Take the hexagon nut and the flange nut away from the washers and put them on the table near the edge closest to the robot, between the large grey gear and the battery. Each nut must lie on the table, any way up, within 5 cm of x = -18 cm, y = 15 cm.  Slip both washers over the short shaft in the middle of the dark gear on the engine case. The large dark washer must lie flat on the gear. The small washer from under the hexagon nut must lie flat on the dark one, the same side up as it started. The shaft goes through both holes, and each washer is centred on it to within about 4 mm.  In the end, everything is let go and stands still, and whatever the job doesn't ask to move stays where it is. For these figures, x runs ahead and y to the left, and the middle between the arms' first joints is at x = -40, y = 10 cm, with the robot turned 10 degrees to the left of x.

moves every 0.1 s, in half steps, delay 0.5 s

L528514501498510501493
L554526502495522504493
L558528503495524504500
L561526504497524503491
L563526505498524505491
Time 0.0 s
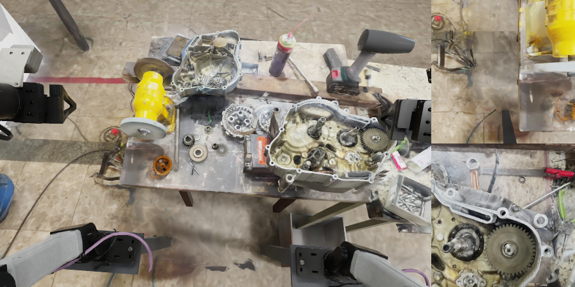C569 R591605302501588548600502493090 L415607313505590544600498493090

L573532504496528506495
L577534507494530506491
L574538510493528505491
L572540511493526505495
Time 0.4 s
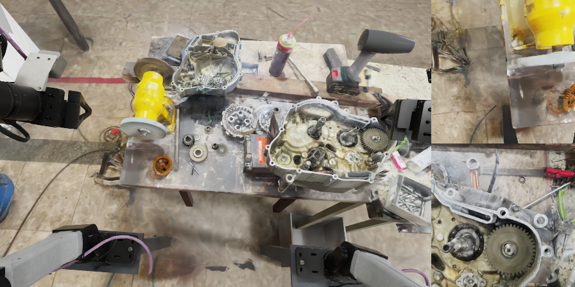C569 R591605302501588548600502493090 L425613313510591539598499478078

L573542508493528505492
L577540507494528506492
L577538509494530506495
L577540509494530506491
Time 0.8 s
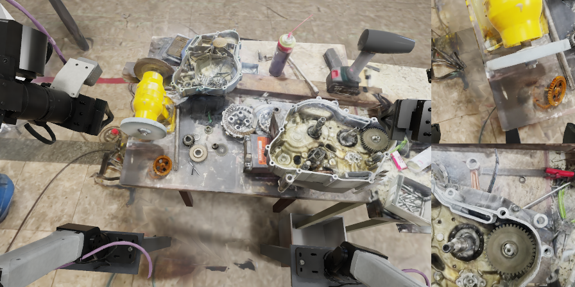C569 R591605302501588548600502493090 L437617313514593535593500462067

L577540509494530506491
L577538507496532506495
L577536509496534506491
L580532510495534504491
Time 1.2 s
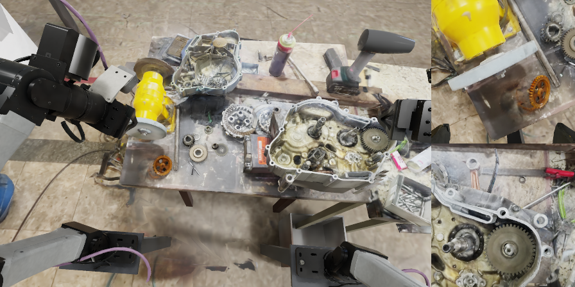C569 R591605302501588548600502493090 L451625313518595527584500445058

L581528512497534503495
L583524513501524502492
L586524510502514499492
L588526509504506499495
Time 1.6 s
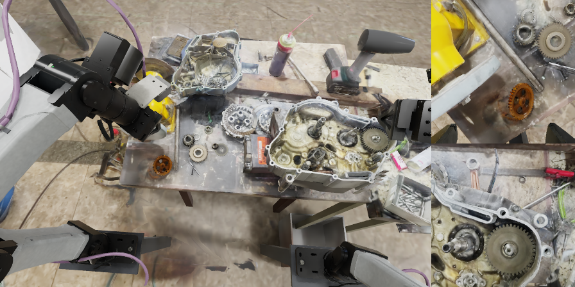C569 R591605302501588548600502493090 L462632313518596519575499434047

L565518511
L558528513
L558536513503494497500
L569548514
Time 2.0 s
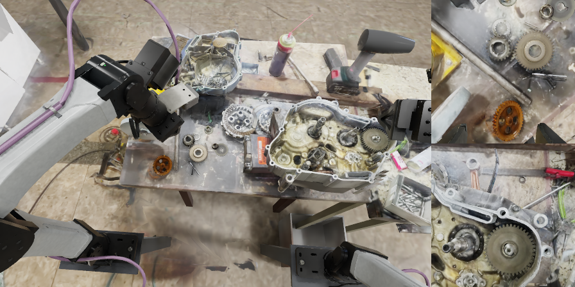C569 R591605302501588548600502493090 L476639313518597514564499423036

L556542510
L543552508
L532554508
L527562505
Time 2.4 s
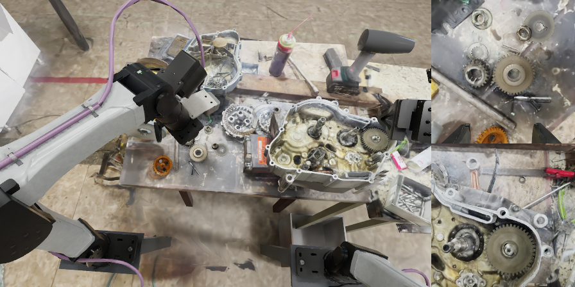C569 R591605302501588548600502493090 L486645314518597514563499422035

L523564500
L520548502
L515538501
L511532502
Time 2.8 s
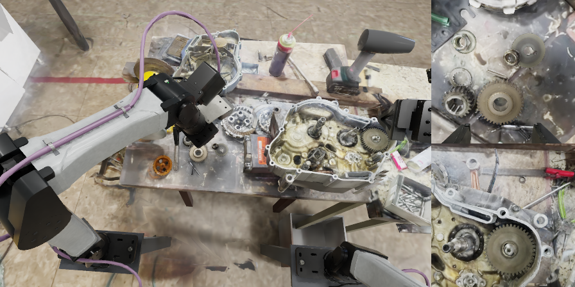C569 R591605302501588548600502493090 L492651315520597515563499423035

L506534500
L504534499
L503532497
L505530496
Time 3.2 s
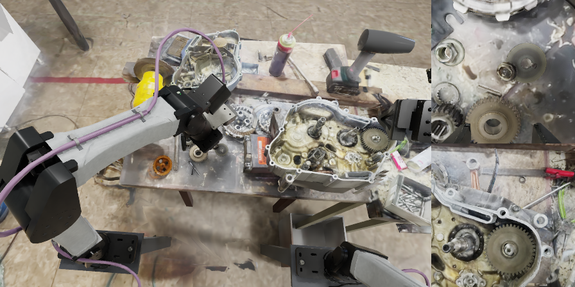C569 R591605302501588548600502493090 L495659315520597515564499423035

L504530494
L502530495
L500524494
L501518496
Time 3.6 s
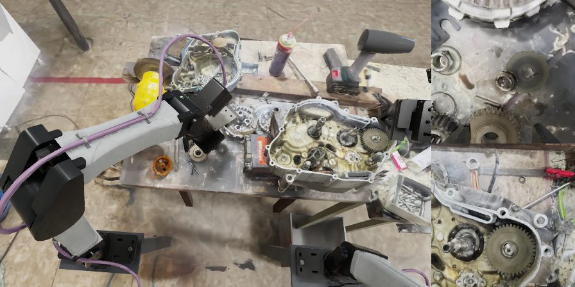C569 R591605302501588548600502493090 L495663315520597516564499423035

L501514496
L500514494
L500514494
L498514494
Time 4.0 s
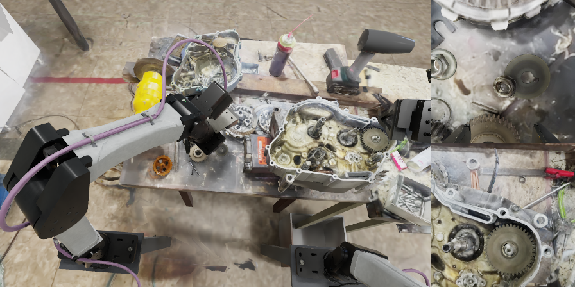C569 R591605302501588548600502493090 L496665315520597516564499423035

L498512494
L497506497
L497502497
hold
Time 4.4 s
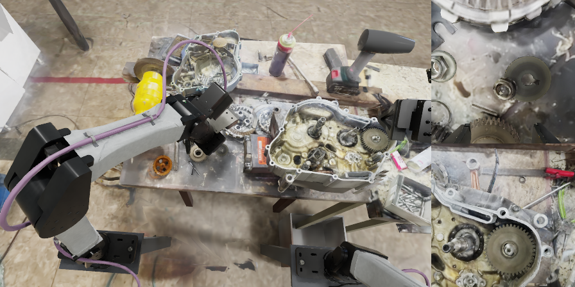C569 R591605302501588548600502493090 L496666315520597516564499423035

hold
hold
L508506506500516500500
L518512515500530500500
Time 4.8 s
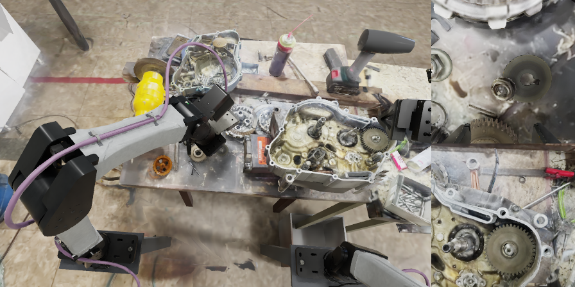C569 R591605302501588548600502493090 L496667315519597515564499423035

L519516517500542500500
L522510520501550497500
L521500516502554495500
L517498517502554493500
L514502514502556493500
L512506511500556494500
L508510506500548494500
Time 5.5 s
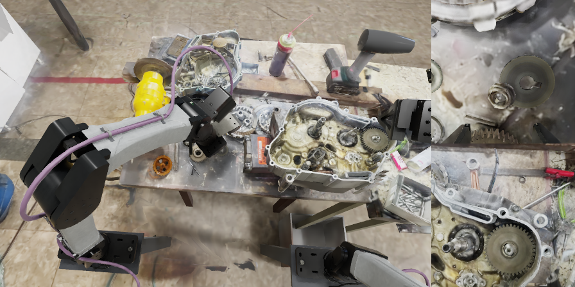C569 R591605302501588548600502493090 L497672315518598511552500415035

L508510506500536494500
L508508504500526494500
L506508504499518492500
L503510503499512492500
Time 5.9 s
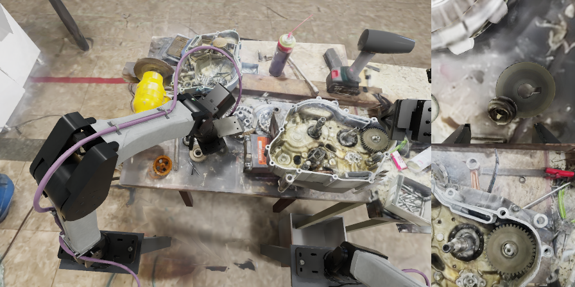C569 R591605302501588548600502493090 L498674316520598507530500405035

L500512500499506492500
L500516500498504494500
L503514503500504494500
L506506506500504494500
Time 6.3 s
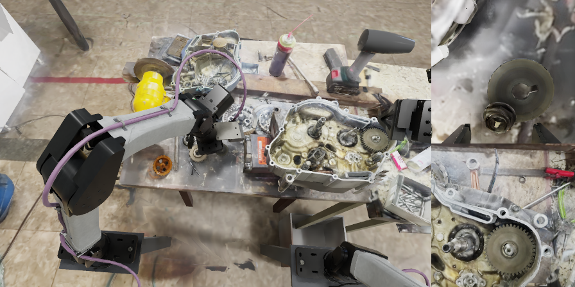C569 R591605302501588548600502493090 L498676316521598503516500401035

L506504504500504494500
L506502504498504494500
L503502503498502494500
L503500503498502494500
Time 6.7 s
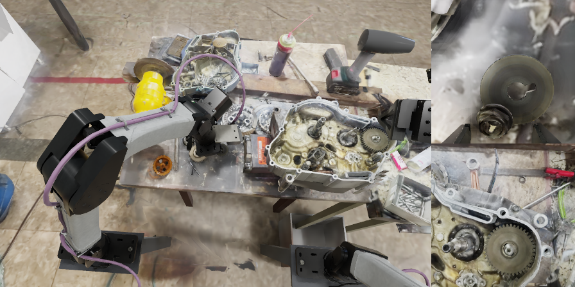C569 R591605302501588548600502493090 L498679315522598503515500401035

L503500503498502494500
hold
hold
hold
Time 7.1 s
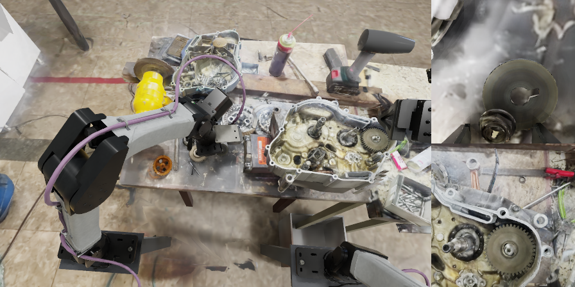C569 R591605302501588548600502493090 L498679315522598504514500401035

hold
hold
hold
hold
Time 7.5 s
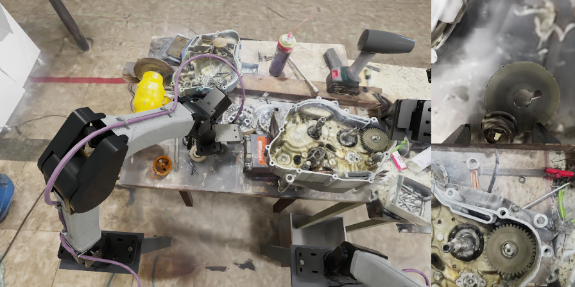C569 R591605302501588548600502493090 L498679316524597503514499401035

L500500500500500500464
L498500501500500500464
L500500500500500500482
L500500500500500500482
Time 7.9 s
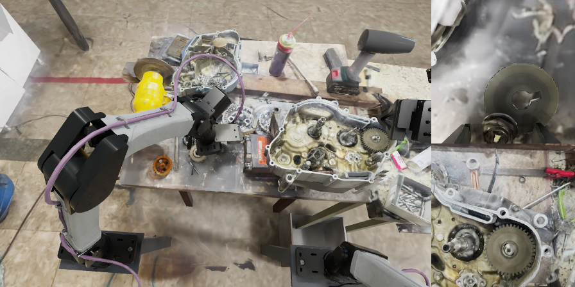C569 R591605302501588548600502493090 L498679316525597502513499401035

L500500500500500500482
hold
hold
hold
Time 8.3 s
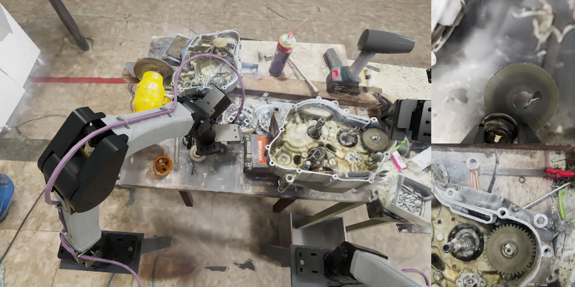C569 R591605302501588548600502493090 L498679316525597502513499401019

hold
L500482500504500499490
L500464500507500495490
L501446491505488496490
L505428483505474496490
L513426470505460496490
L518436455504450499490
L519456440503444501490
L517470441501438502490
L513476447501434502490
L515474452504432501490
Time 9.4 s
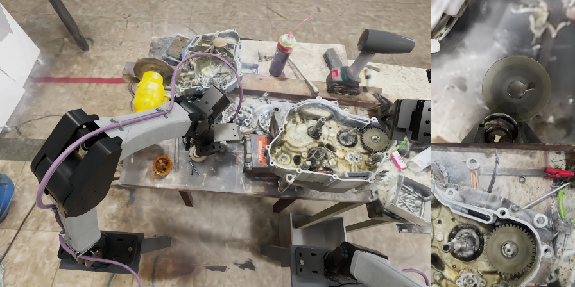C569 R591605302501588548600502493090 L499673313525597506524499403019

L516480456506438498490
L517484458508448497490
L513486470509458497490
L511492490511470494490
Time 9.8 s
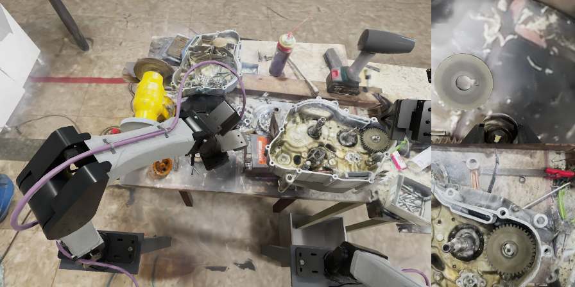C569 R591605302501588548600502493090 L502672301520598508546498411019

L510496503511478494490
L508498510511486494490
L510498509511490494490
L509498507509494495490
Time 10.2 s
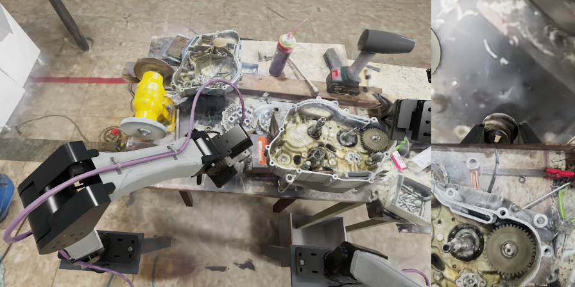C569 R591605302501588548600502493090 L503675292516598511563498423019

L508502506509496497490
L509504507509496497490
L506502506508496499490
L506506506506496500490
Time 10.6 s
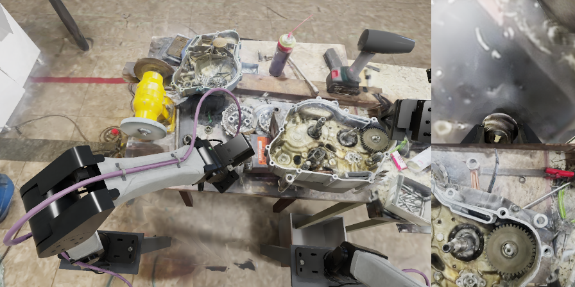C569 R591605302501588548600502493090 L504676292516598513568498427019

L505508507506496500490
L504506505506498500490
L504502505506498500490
L504498505506498500490
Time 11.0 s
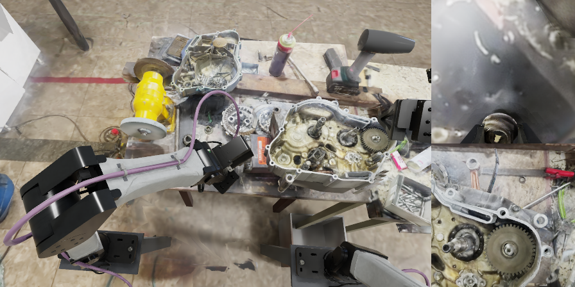C569 R591605302501588548600502493090 L504678292518597513568498427019

L504498505506498500490
L504498505506498500490
L504498505507498502490
L502498506506498500490
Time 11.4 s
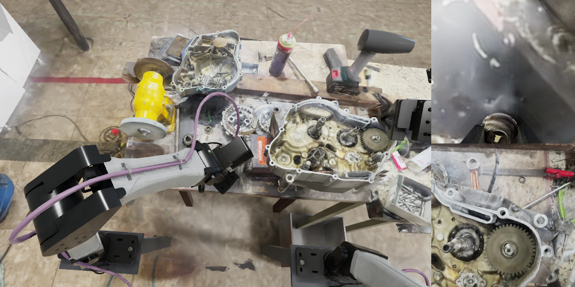C569 R591605302501588548600502493090 L504679292518597514568498427019

hold
hold
hold
hold
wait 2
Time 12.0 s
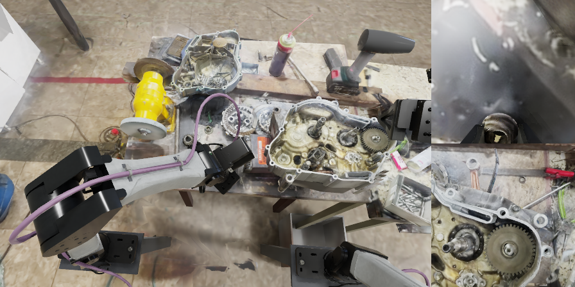C569 R591605302501588548600502493090 L505679292518597516569499427019

L498498501501500502514
L498498501501500502512
L498498501501500502510
L501500497
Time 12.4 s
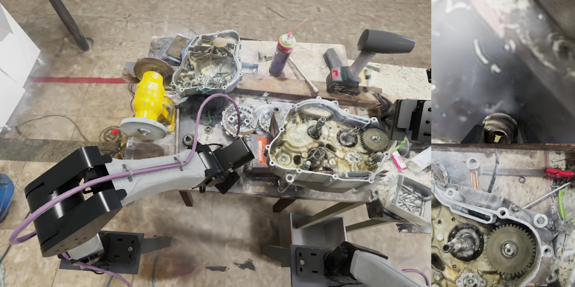C569 R591605302501588548600502493090 L505679293518597516569500428019

L501498496
L501498496
L501500496
L501500496
hold
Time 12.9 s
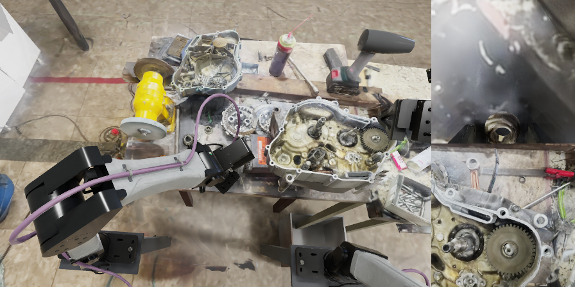C569 R591605302501588548600502493090 L505679293517597518569501428030

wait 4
L504482499502500493500
L504466501503500490500
L503448501506500487500
L503434501509500482500
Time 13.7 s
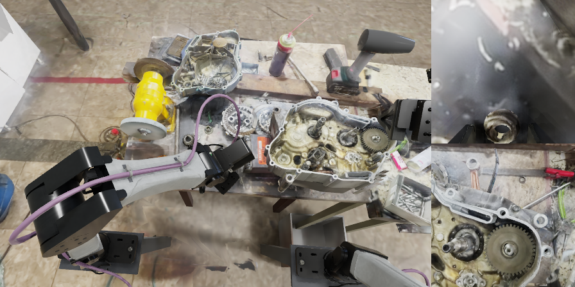C569 R591605302501588548600502493090 L504679293516597517569501428030

L495422515508496487500
L489420529506492492500
L480440556504486494500
L475456579505480496500
L469470587505480496500
L472476588505480496505
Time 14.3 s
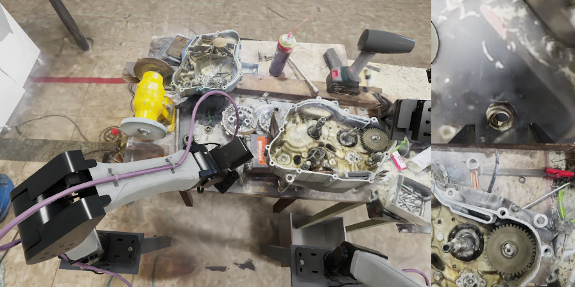C569 R591605302501588548600502493090 L505672293522595520569499428030

L475484590506480498505
L476494587506482498500
L474500583504484501500
L475500574504486501500
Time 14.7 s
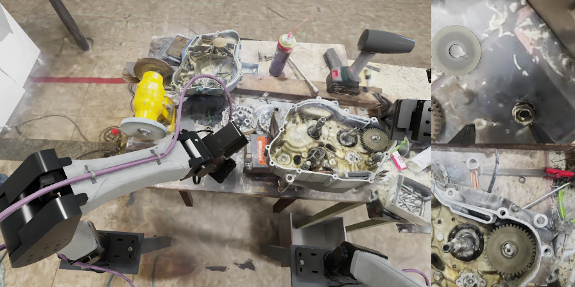C569 R591605302501588548600502493090 L500665303521595523577498436031

L482496568506488500500
L487494558506490500500
L488496549506492500500
L490500544507494502500
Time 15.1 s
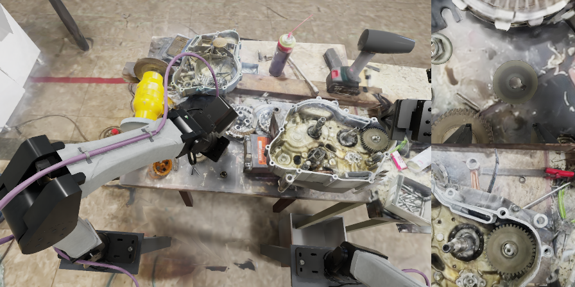C569 R591605302501588548600502493090 L496665316519595526584498445034

L490504538505494502500
L492506537507494502500
L493506534506494500500
L494506536506494500500
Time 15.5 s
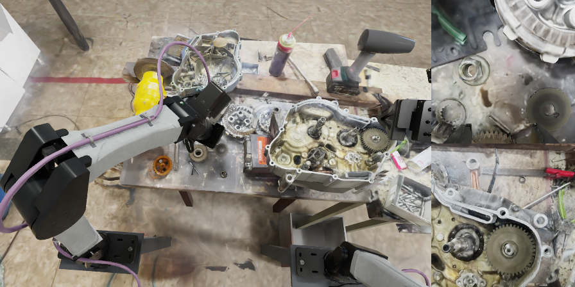C569 R591605302501588548600502493090 L494665322518594528586498450034

L494504538508492499500
L496502536508494499500
L499496532509494497500
L500492530509496497500
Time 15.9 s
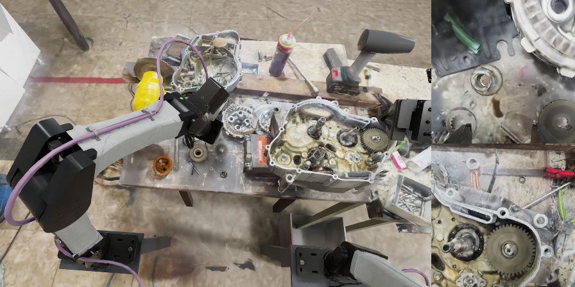C569 R591605302501588548600502493090 L493667325516595528588499452034

L501492527508496497500
L500494525508496497500
L500494523508496497500
L499494522506498500500
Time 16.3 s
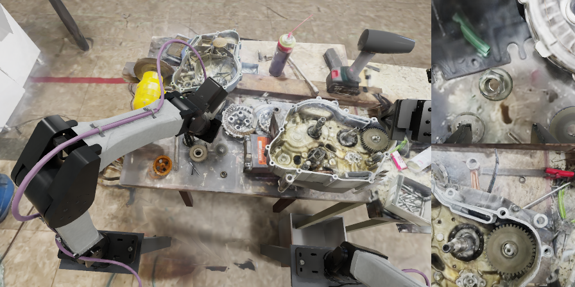C569 R591605302501588548600502493090 L492668326516595528588499453034

L501496515
L503498508
hold
hold
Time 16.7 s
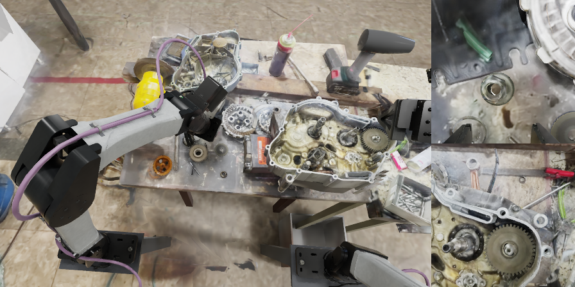C569 R591605302501588548600502493090 L492668328516594530589500454034

hold
L505518509500492500500
L509532520500486500500
L512536523500482500500
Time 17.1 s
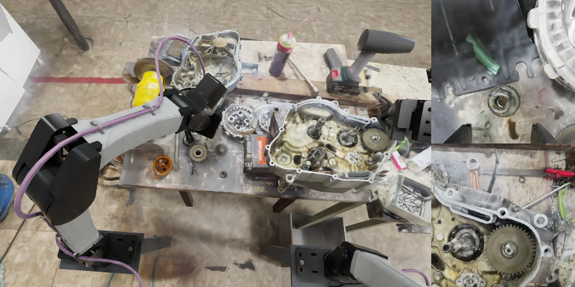C569 R591605302501588548600502493090 L492667330516593532589500455034

L507534514499484498500
L502522506501488497500
L500516500503490497500
L499514496501494497500
L492522490
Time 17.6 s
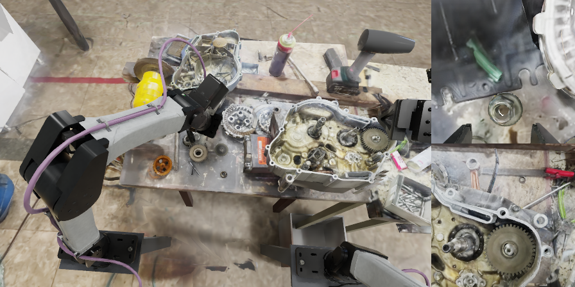C569 R591605302501588548600502493090 L493672332513594532591501459034

L488526485
L487530481
L490530482
L491530486
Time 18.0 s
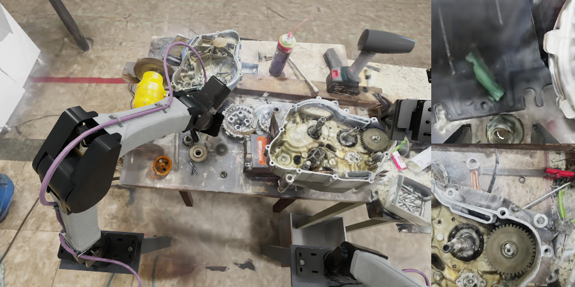C569 R591605302501588548600502493090 L494673334514593534593500463034

L493524487
L492520488
L491516486
L491514486
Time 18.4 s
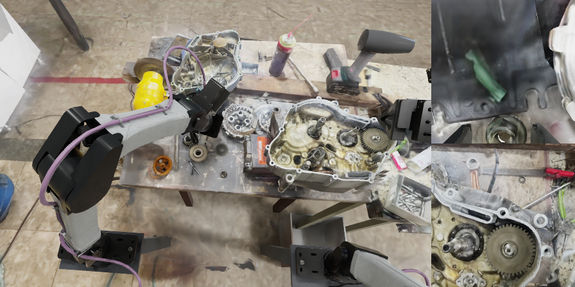C569 R591605302501588548600502493090 L493676333514593534593500463034

L491514486
L491514486
L493512487
L495508493
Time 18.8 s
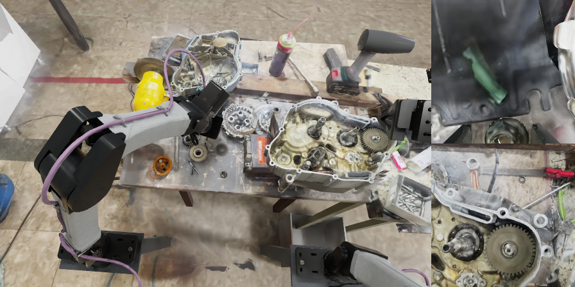C569 R591605302501588548600502493090 L493677333514593535593500463034

L499502496
hold
hold
L500500500500500500466
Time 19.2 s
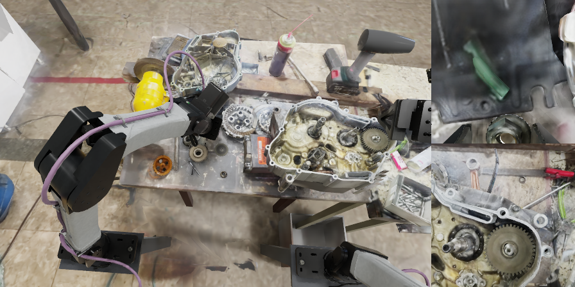C569 R591605302501588548600502493090 L492678332513593534593500464034

L500500500500500500466
L500500500500500500481
L500500500500500500481
L500500500500500500481
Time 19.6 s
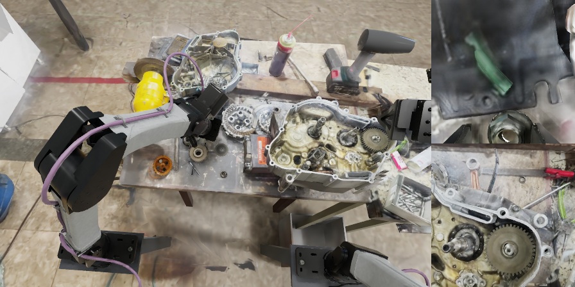C569 R591605302501588548600502493090 L492678332513593534593500464034

hold
hold
hold
hold
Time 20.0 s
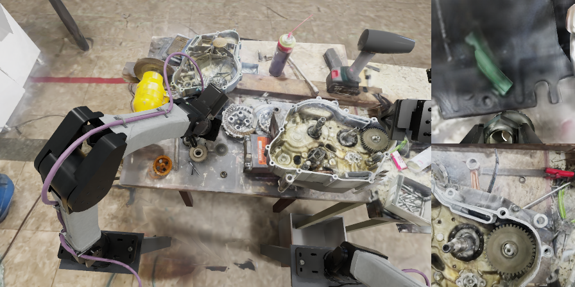C569 R591605302501588548600502493090 L492679332513593534593500464020

L500482500503500497490
L500464500507500495490
L501438491505506496490
L500412483505514496490
L507410459503522497490
L513424434503532497490
L514450419500534500490
L513474406496538501490
L514480408498538501490
L514478414499536498490
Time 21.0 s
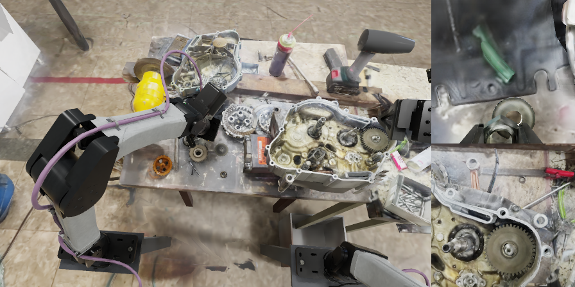C569 R591605302501588548600502493090 L491670329515592535592500461020

L519476415501536497490
L521476416501536496490
L519480421501532496490
L518498436502524493490
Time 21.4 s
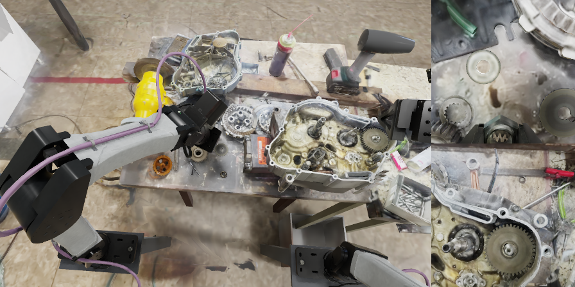C569 R591605302501588548600502493090 L492669317517594531586501448019

L518510455504514492490
L518518468504508492490
L519506483505504490490
L520504497505502490490
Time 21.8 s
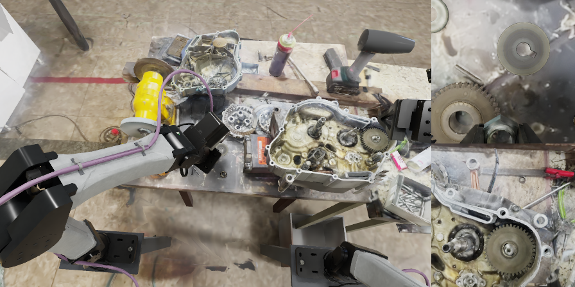C569 R591605302501588548600502493090 L493669303520594526576502435019

L516508503504500492490
L516510503504502492490
L511514502
L511514500
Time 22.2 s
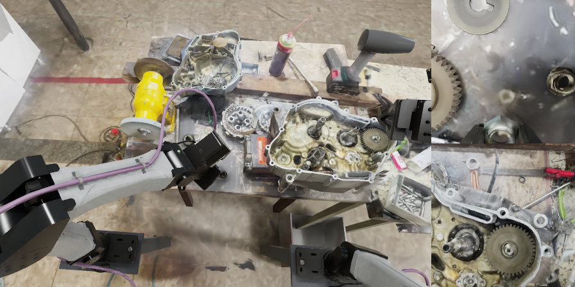C569 R591605302501588548600502493090 L493673295521595524572501430019

L511512502
L511506502
L511508500
L509508501
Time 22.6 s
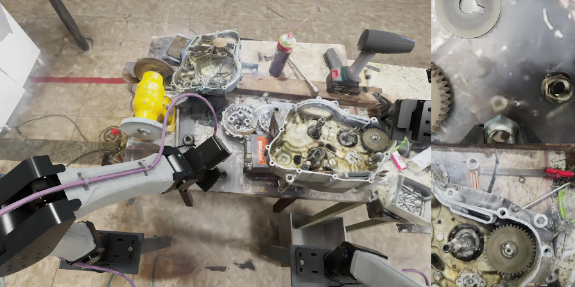C569 R591605302501588548600502493090 L494676296523594525572501431019

L508506499
L508502499
L508498499
L508498499
